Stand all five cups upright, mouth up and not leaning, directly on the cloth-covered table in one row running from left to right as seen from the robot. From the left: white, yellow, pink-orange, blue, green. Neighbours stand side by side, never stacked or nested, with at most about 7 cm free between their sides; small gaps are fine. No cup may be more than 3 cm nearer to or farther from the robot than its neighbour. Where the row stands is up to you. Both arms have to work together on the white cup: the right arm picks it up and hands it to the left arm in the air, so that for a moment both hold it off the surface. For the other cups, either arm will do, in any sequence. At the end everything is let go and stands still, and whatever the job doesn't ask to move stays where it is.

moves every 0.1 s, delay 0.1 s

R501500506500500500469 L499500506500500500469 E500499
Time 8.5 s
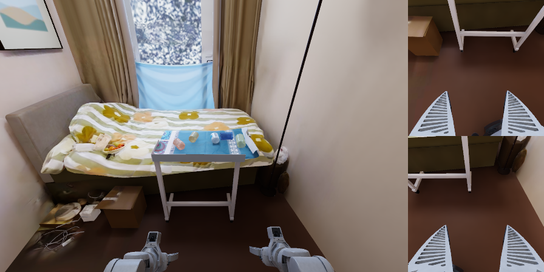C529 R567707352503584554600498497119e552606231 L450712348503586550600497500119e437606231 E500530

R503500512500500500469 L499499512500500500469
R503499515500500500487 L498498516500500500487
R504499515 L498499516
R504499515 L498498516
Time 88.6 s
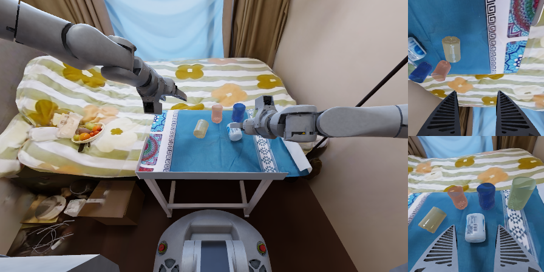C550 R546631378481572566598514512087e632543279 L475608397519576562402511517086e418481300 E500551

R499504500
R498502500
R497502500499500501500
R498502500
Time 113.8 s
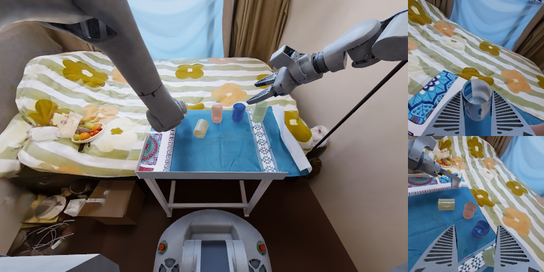C550 R556601394452574548549478584087e635521280 L470633413492558581591472529061e476504318 E500551

R509505501495507500500 L500504501501503509500
R510506501494510501500 L496504503502504510500e504514501
R511507501493510500500 L498505502502504511500e501516502
R507505500495506500500e497493506 L494504500501501506500
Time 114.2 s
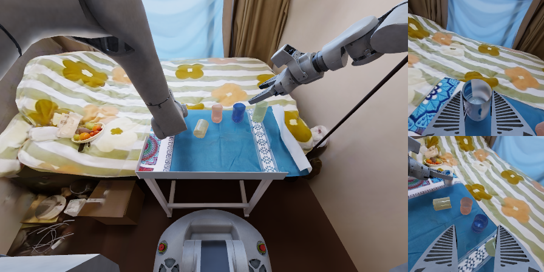C550 R559602395456577547558484580087e634519282 L470635413488555583595483525061e481509317 E500551

R506506500496505500500 L497504501501501504500
R507504502496507500500 L497504502501502505500
R509506501495507500500 L500504501501503506500
R508505501496506500500 L500504501501502505500
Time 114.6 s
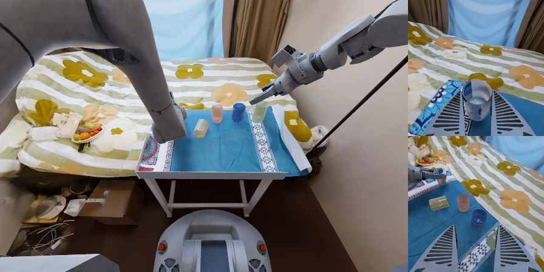C550 R562605395460580546566490574087e633518285 L467637414485553583597491523061e482514317 E500551

R507505500497506500500 L501503501501502504500e501507500
R506505499497505500500 L501503501500502503500e498506501
R506505499496505500500 L498504501500500502500
R505504499496505500500 L499504501500500502500
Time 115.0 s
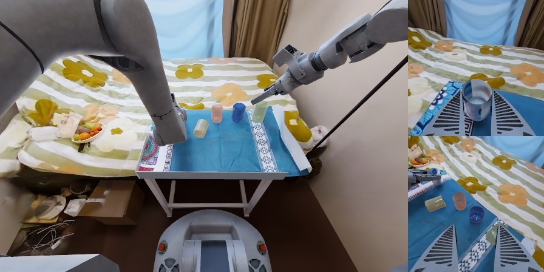C550 R564606396463581545572494569087e632517286 L467638414483552584597495522061e483516317 E500551

R505504499497504500500 L501505500500501502500
R505504499498504500500 L501504500
R504503499498504500500 L501503500500502502500
R503503499497503500500 L501502500
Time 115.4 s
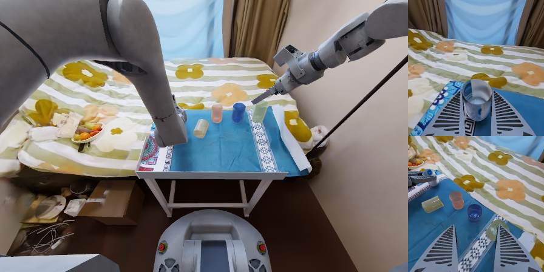C550 R565607396466582545576496565087e631517287 L466639414482551584598498522061e484518316 E500551

R504503499498503499500 L502503500
R503503499498502499500 L501502500
R502503497498502500500 L501502500
R502502498498503500500 L501502501
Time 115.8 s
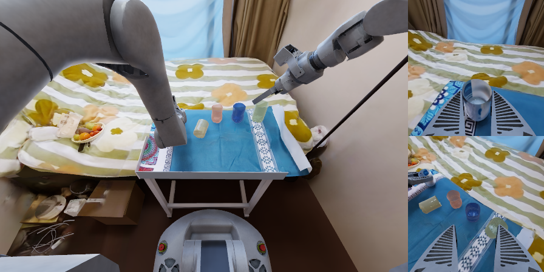C550 R566607396468583545578497563087e630517289 L466640414483552584598498521061e484519316 E500551

R503502498498503500500 L501503501500501501500
R503502499 L501503500
R503502499498502500500 L502503499
R503501498498503500500 L502503500
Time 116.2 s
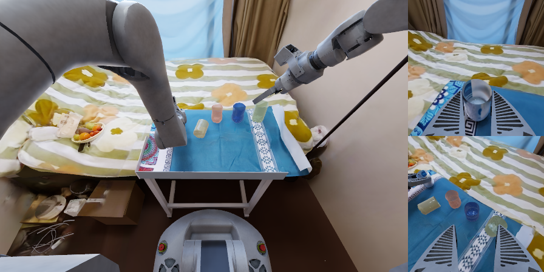C550 R567608396469584544580499560087e630516289 L466641414482551584598499521061e485521316 E500551

R503501498498503500500 L501503501
R503502498 L501503500
R503502499499502500500 L501503500
R502502499 L502502500
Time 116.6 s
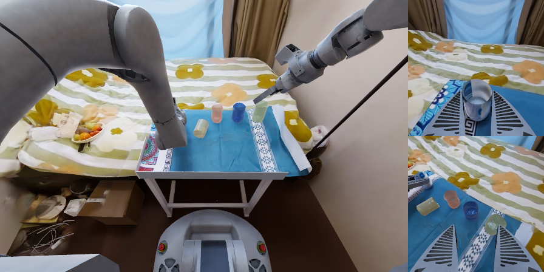C550 R568608397470585544582500557087e630516290 L466642414482551584598499521061e485521316 E500551

R501501498
R500501498
R500501498
R500501498
hold
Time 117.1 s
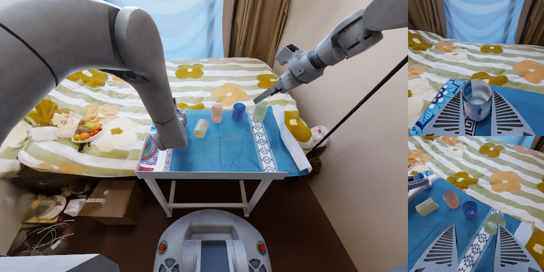C550 R568608396470585544583500556087e630516290 L466643414483551584598499521061e485522316 E500551

hold
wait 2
L500500500500500501526
L500500500500500501526
L500500500500500500515
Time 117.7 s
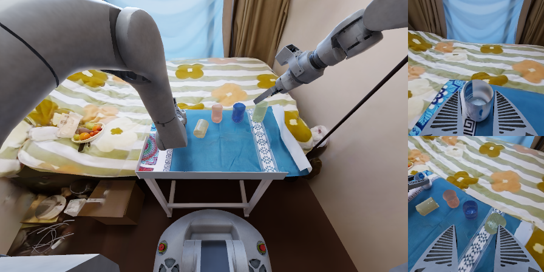C550 R568608396470585544583500556087e630516290 L467643414482551584598500520084e485522316 E500551

hold
hold
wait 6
R497501500499501500500 L501495497
R493502499499502501500 L502490493
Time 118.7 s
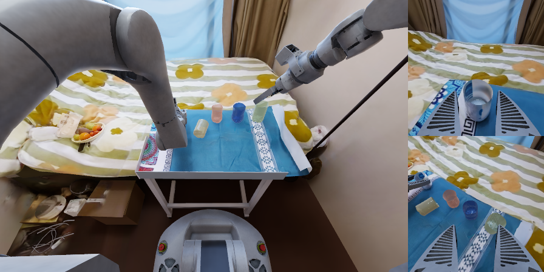C550 R568608396470585543583500556087e629516290 L466643414482551584598500521086e485521316 E500551

R493503500499503501500 L502485493
R492503500498503502500 L501484494
R492502501 L500486495
R492503502499502501500 L500487494
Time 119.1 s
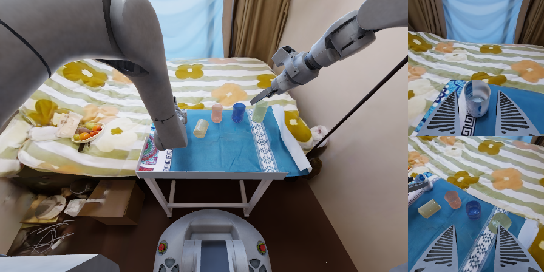C550 R565610395470586542585504553087e628516292 L467638411483552584598500520086e486516316 E500551

R489503501499504502500 L500486493
R489503501499504502500 L499485493
R488503501498503502500 L499485493
R489503501498503502500 L499486493
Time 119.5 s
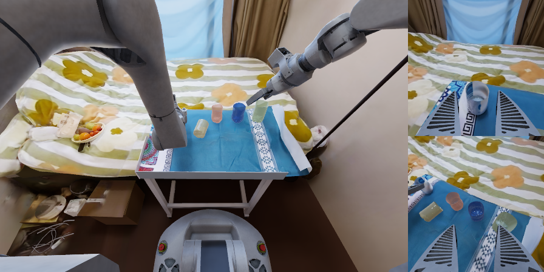C550 R560611395470586541587508548087e627517294 L468633407483552584598500520086e486512315 E500551

R489504502498504502500 L499487494
R487504502498505502500 L498488494
R487504502499504502500 L498488493501500499500
R487504502499504503500e496507505 L498488493
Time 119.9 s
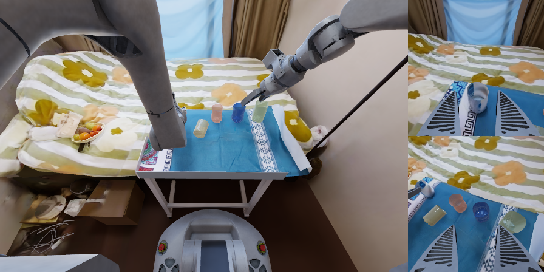C550 R556612395470587540590511543087e625517296 L468630404483552584598500520086e486508315 E500551

R491503501499503502500 L497491496
R493506500498503501500 L497492497
R489504501498504502500 L497492495
R487503502498505502500 L497492494500500500500
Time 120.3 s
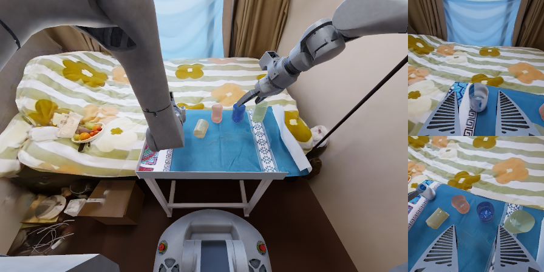C550 R551614395469587539591515539087e623519298 L468627402484551584598499519086e485505315 E500551

R487504502498505502500 L497491494
R492503502499503501500 L498493497
R492503502499503502500 L497494497501500499500
R489503502498504502500 L497494495
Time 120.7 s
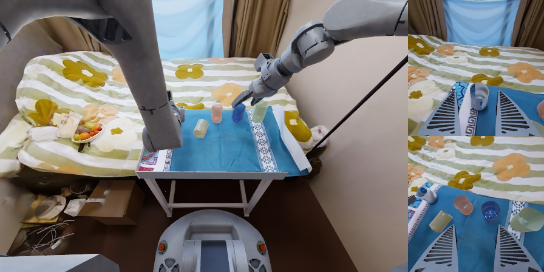C550 R547616395469587538593518533087e621520301 L467625400485552584598499518086e484503314 E500551

R487504502498504502500 L496494494
R486504502498504502500 L497493495500500500500
R492503502499503502500 L497495497
R492503502499503501500e497508502 L497495497
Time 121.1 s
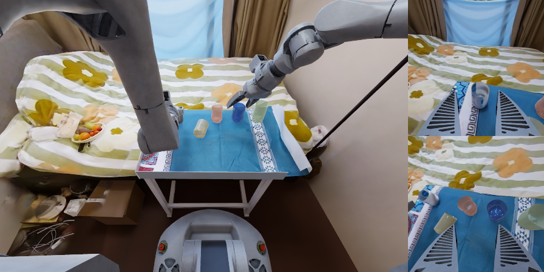C550 R541618394469588536594522527087e618521303 L467623398486552584598499518086e482501315 E500551

R489503502499505502500 L496494495500500499500
R488508499497505502500 L496494495
R487506500497504502500 L496494496501501499500e502496498
R492503502499503501500 L498495497e504498498
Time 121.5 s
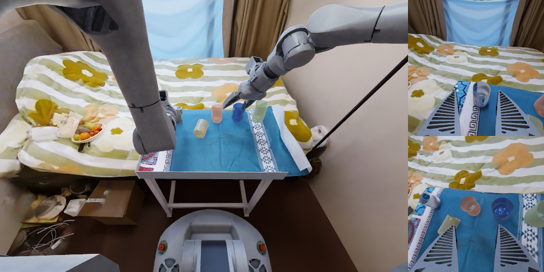C550 R537619394469588535594525521087e617523305 L466622396487552584598497517086e481499315 E500551

R492503502499503501500 L498495497
R488504501498504502500 L496495496
R487504502498505502500 L495495495
R488505502498505502500 L495495495500500499500
